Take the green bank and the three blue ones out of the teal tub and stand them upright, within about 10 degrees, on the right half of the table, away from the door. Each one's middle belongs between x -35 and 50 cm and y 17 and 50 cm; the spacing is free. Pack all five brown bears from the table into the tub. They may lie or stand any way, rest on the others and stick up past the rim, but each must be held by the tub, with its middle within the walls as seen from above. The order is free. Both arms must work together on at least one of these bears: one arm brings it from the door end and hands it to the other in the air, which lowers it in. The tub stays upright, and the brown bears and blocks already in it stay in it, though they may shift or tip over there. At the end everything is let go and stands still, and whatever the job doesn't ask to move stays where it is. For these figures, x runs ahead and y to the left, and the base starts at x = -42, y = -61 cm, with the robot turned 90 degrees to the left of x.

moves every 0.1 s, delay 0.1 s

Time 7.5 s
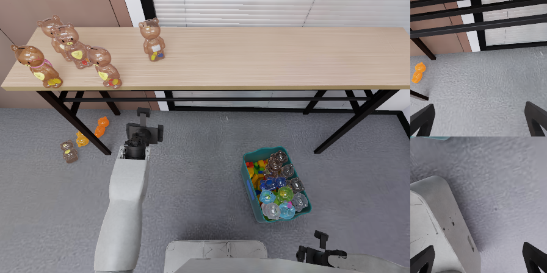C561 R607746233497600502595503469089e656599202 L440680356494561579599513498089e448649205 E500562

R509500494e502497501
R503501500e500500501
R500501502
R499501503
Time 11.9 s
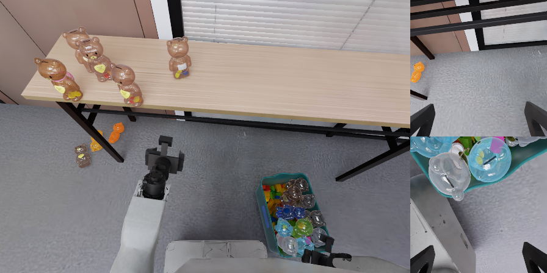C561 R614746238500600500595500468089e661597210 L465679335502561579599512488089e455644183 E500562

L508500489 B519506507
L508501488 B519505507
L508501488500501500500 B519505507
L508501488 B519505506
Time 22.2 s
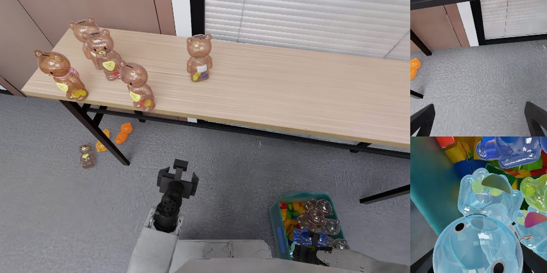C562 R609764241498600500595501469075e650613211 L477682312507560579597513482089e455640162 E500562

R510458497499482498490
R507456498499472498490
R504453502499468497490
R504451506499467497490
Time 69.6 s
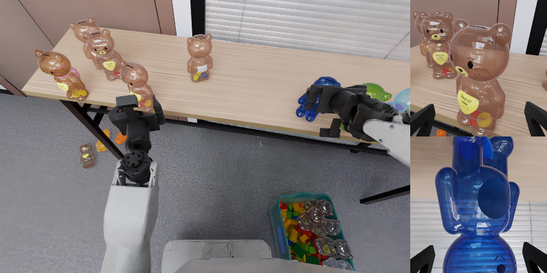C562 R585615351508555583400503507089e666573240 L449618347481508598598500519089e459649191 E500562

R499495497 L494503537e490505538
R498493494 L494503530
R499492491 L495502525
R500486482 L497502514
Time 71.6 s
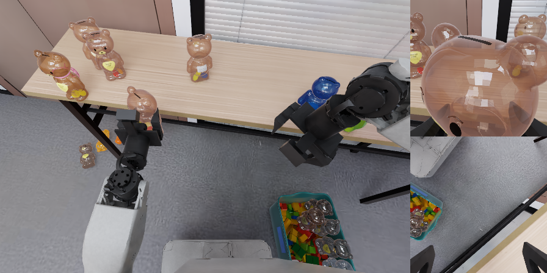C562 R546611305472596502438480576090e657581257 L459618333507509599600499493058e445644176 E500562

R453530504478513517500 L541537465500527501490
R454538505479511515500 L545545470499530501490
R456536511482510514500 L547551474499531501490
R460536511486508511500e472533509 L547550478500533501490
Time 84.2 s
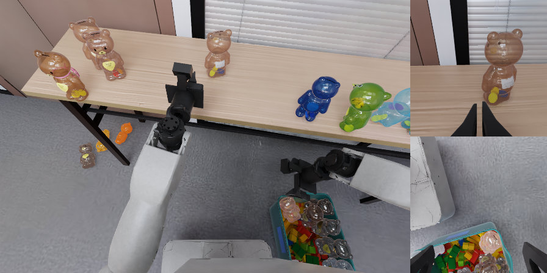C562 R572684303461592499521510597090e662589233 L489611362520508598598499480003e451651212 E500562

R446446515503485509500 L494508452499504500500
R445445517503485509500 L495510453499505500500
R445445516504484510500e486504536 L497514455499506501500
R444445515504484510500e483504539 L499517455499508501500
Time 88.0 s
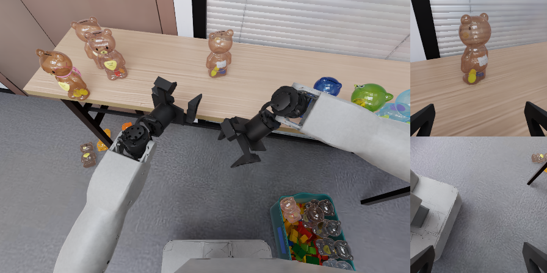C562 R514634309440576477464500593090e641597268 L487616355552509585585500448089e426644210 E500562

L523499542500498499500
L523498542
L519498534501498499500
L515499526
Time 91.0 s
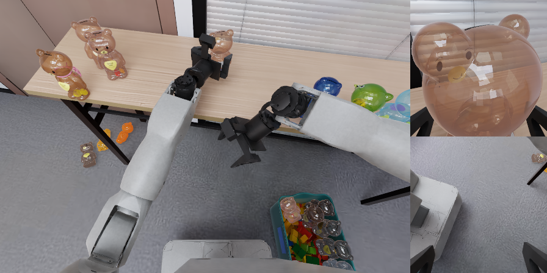C562 R514634309440576477464500593090e641597268 L511619399549509587587499451087e450641252 E500562

L500500500500500500482
L500501500500500500482
L500501500500500500482
L500501500500500500482
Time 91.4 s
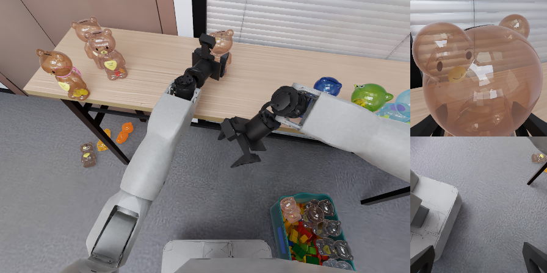C562 R514634309440576477464500593090e641597268 L511619399549509587587499451061e450641252 E500562

L500501500500500500482
L500502500499500500482
L500502500500500500482
L500502500500500500491
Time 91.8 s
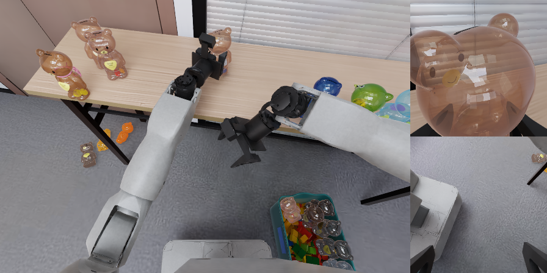C562 R514634309440576477464500593090e641597268 L511618399548508587587500451052e450641252 E500562

L500501500500500500491
L500501500500500500491
hold
L497489494
L494478489
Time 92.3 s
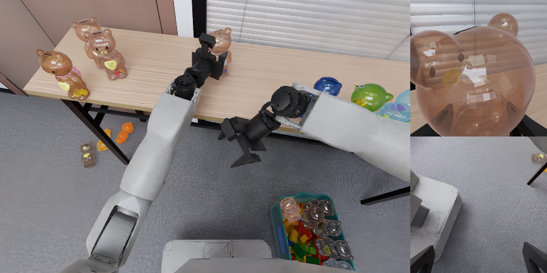C562 R514634309440576477464500593090e641597268 L511618399548509587587500451052e450641251 E500562

L487478476
L478487466
L472501457499501501490
L472508453
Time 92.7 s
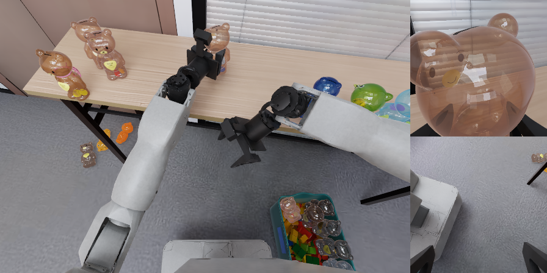C562 R514636310440576477465500594090e640599268 L507611389550508586587500450052e445644245 E500562

L471507453
L472503453500501500490
L475503454
L475504456e480503454
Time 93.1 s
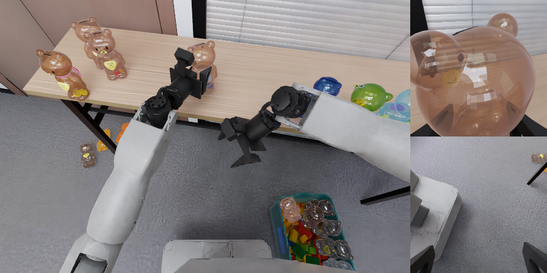C562 R514636310440576477465500594090e640599268 L496612371551509586586499449052e435646228 E500562

L477505457500501500490
L478504458
L479505459499502500490
L479504461
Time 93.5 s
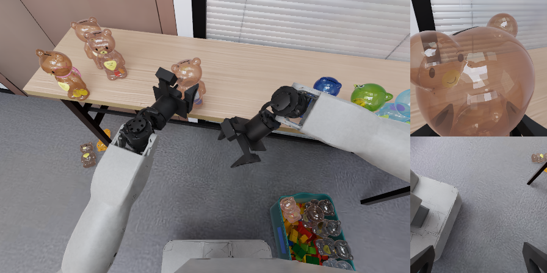C562 R514636310440576477465500594090e640599268 L487613355552509585586499448052e427646211 E500562

L483507462500502501490
L487510462500503501490
L489514463499504500490
L490515464500504500490
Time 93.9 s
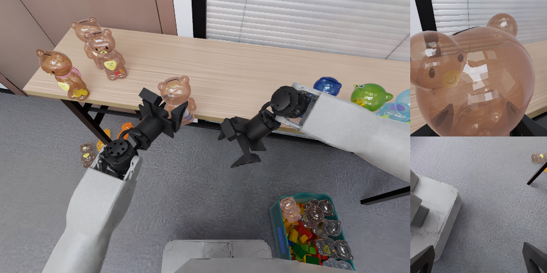C562 R514636310440576477465500594090e640599268 L480614340554509584584499446052e420642195 E500562

L495520463500506500490
L498525462499507500490
L504536461499509500490e489484462
L509543459499511500490e491484465
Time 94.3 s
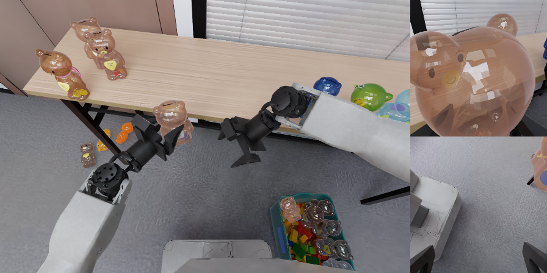C562 R514636310440576477465500594090e640599268 L479621326562508578579499438052e414636181 E500562

L517553461499513501490
L523561463499515501490
L529560470499516501490
L529554478499515501490
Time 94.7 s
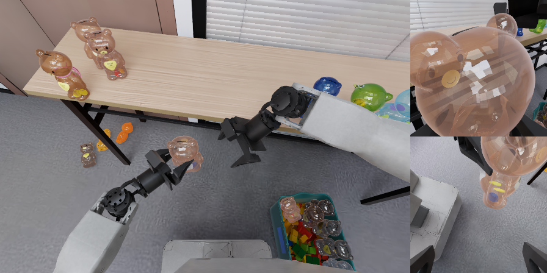C562 R514636310440576477465500594090e640599268 L488642310576508564564499423052e412632172 E500562

L531538492500514500490
L532525503501513500490
L526510512503509500490
L520503515503506500490
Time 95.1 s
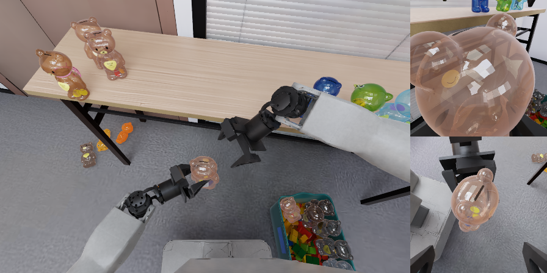C562 R514636310440576477465500594090e640599268 L501659304588510547547497412052e412635179 E500562

L510500510501503499490
L503499505
hold
hold
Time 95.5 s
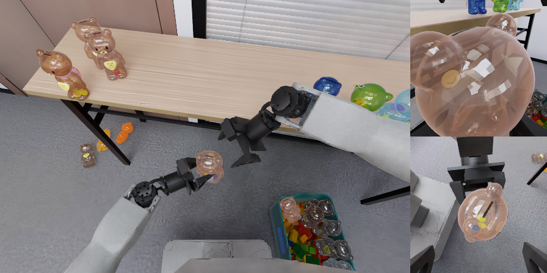C562 R514636310440576477465500594090e640599268 L504659308589509544544500410052e414638185 E500562

hold
R490511500
R480522499
R474529494
R470529489
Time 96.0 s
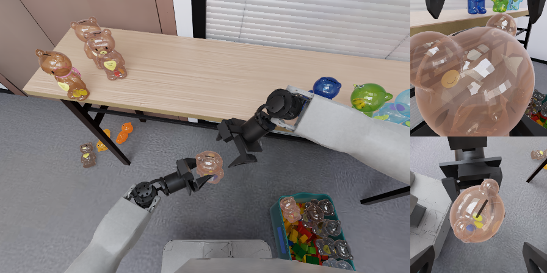C562 R511640311440577478465499594090e638600269 L504659308589509544544499410052e414638185 E500562

R476527488
R481526489
R489515494
R495507497
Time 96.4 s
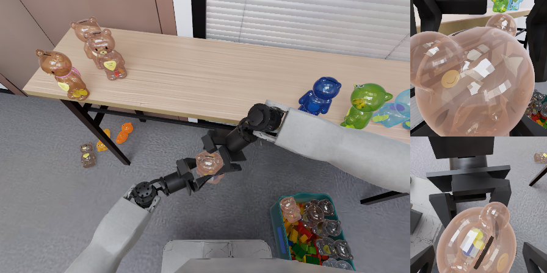C562 R502649308440577477464500593090e632606271 L504659308589509544544499410052e414638185 E500562

R499502499500501501491
R499502499500501500491
R500503497499500500482
R499502498499500500482
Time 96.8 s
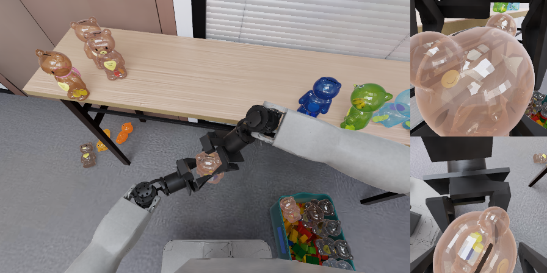C562 R501649308440576477464500593078e631607271 L504659308589509544544499410052e414638185 E500562

R500502500500501500482
R500501500500500500482
R500501500500500500491
R500501500500500500491
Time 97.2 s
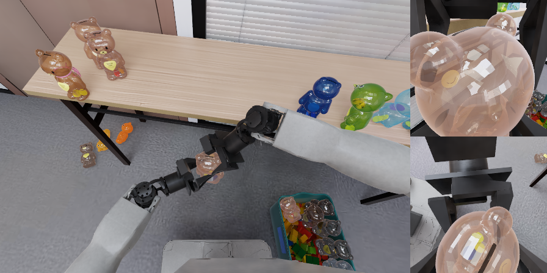C562 R501650307440576477464500593071e631607270 L504659308589509544544499410052e414638185 E500562

R500501500500500500491
hold
L500500500501500500540
L500500500501500500540
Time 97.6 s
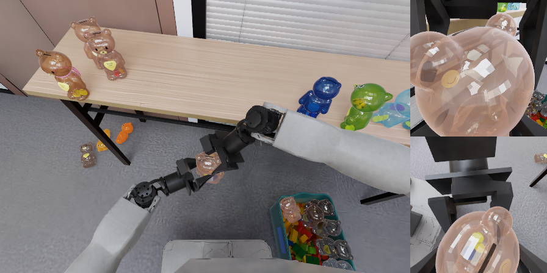C562 R501650307440576477464500593071e631607270 L504659308589509544544499410057e414638185 E500562

L500501501500500500529
L499503501500500500509
L499502501
hold
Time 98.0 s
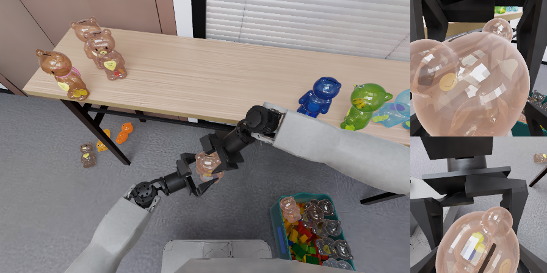C562 R501650308440576477465500594071e631607270 L505658308590508544544500410089e413637184 E500562

hold
L486500494
L472499487
R512508497499505498490 L456498482499498501500
R523516494498511497490 L447497482499496502500
R538526488496516495490 L443489495499489501500
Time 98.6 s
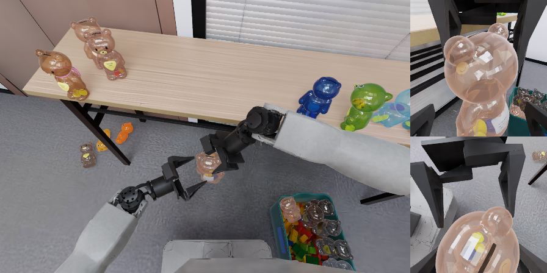C562 R503651308440577480469500595071e633607268 L492656304588507546546500411089e408632179 E500562

R547532484495518493490e534493461 L442484508498482501500
R548532482495518493490e533490461 L441477519499477500500
R547528485496518493490 L442475520499476500500
R543528484495517494490 L441476522499474499500
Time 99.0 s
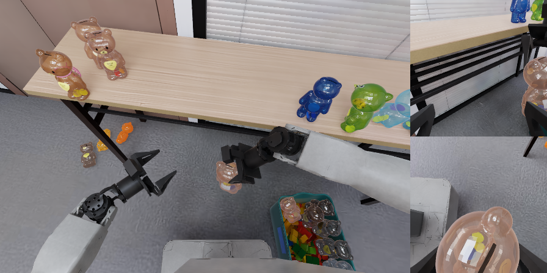C562 R518659303442581490490506599071e644604256 L470647308576509565565501424089e403624169 E500562

R541527483495516494490 L441475523499474499500e521505483
R540527483495516494490 L441474524499475499500
R539526483496515494490 L440472525500475499500
R538526484496515494490e518485476 L440472526500474500500
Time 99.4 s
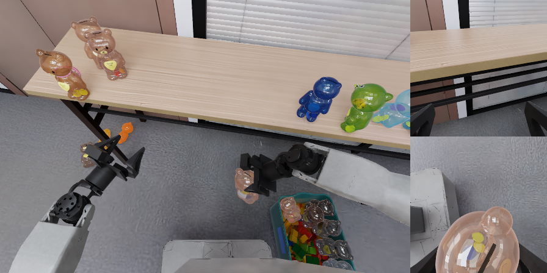C562 R536670299448585501519510598071e653601241 L441635320542510590591499458089e411625162 E500562

R538526483495515495490e517484479 L439471528501474500500
R539523486496515495490 L443470529502475499500
R539523490497515494490 L444471529501476499500
R538526483495515494490 L454476529501479500500
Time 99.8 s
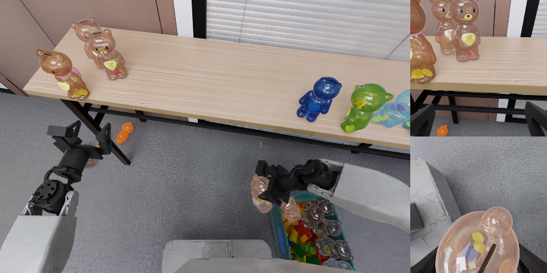C562 R551679295456589508541512590071e659595232 L415625330505510599600500495089e417632168 E500562

R538527483495516494490 L460480529502481500500e520525542
R540528482496516494490 L468486529501483500500e521523543
R543528483496517494490e510484487 L473492529501483499500
R546529482495518494490e510483489 L483495527501487499500
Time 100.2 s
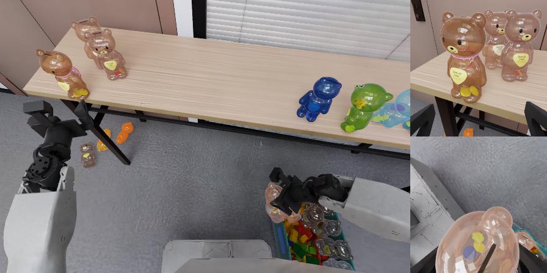C562 R565688290465593513562513578071e663592224 L398617341477509597597500523089e424640183 E500562

R548529485495518493490 L487497524501489499500
R552531493498521492490 L493498514501494500500
R554539483496522492490 L499500506
R552549475494521492490
